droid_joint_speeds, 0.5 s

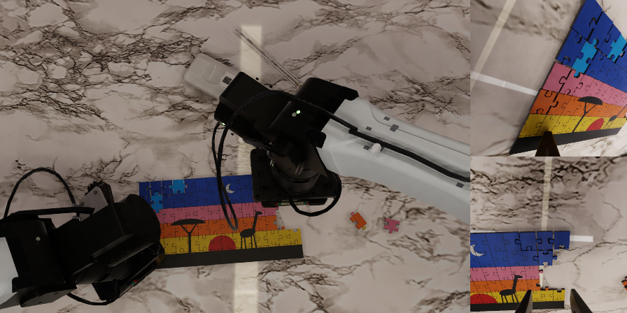R joints 55 119 90 -62 -2 50, 221 -84 47, -3 0 -100, 7 -100 0, 33. L joints -66 93 41 -10 1 -100, 143 88 17, 20 -43 -88, 52 -71 47, 0. Camera -2 -4 859, 32 -1 -95, 2 -100 2

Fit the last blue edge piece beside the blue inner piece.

[0.00, -0.01, -0.01, 0.01, 0.00, 0.00, 0.65, 0.00, 0.00, 0.00, 0.00, 0.00, 0.00, 1.00]
